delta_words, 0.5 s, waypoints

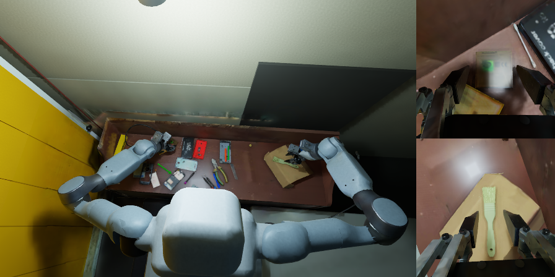R 434 1206 347, -33 94 12, 35 0 94, 38. L -223 1316 476, 30 86 42, 82 0 -57, 67. Camera 1331, 0 93 36, 100 0 0

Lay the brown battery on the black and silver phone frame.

R right 0 tipaway 0 open 1 L right 2 down 8 near 1 tipaway 0 close 1
